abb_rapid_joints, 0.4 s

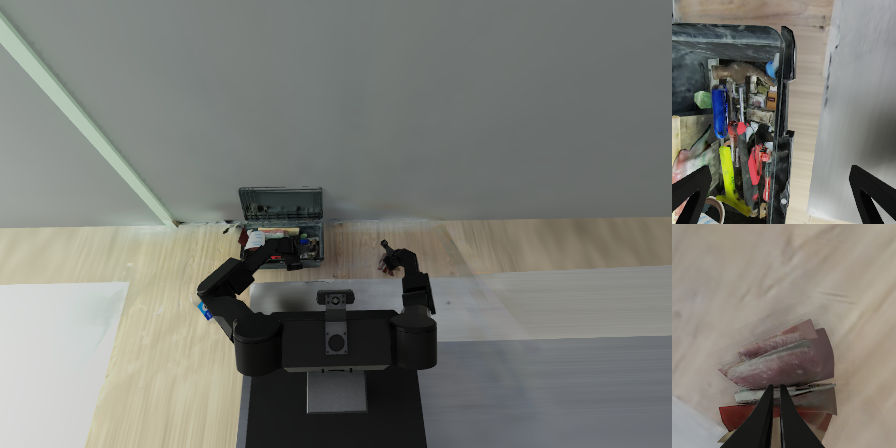R joints -30 17 11 -31 1 39 35, 479 -276 40, 25 21 -95, 58 -81 -3, 5. L joints 42 -34 -61 81 32 -41 -58, 441 153 221, 19 -20 -96, -98 -10 -18, 99. Camera -141 19 1571, 48 -2 -88, -2 -100 2
T_ROB_R: MoveAbsJ [-29.8,16.6,11.3,-31.2,0.5,39.3,34.7], vmax, fine, tool0;
T_ROB_R: g_MoveTo 4.5;
T_ROB_L: MoveAbsJ [42.1,-34.0,-61.3,81.3,31.6,-41.3,-57.8], vmax, fine, tool0;
T_ROB_L: g_MoveTo 98.5;

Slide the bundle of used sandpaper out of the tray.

T_ROB_R: MoveAbsJ [-20.0,20.9,6.0,-47.1,-4.3,40.5,35.9], vmax, fine, tool0;
T_ROB_R: g_MoveTo 65.2;
T_ROB_L: g_MoveTo 100.0;
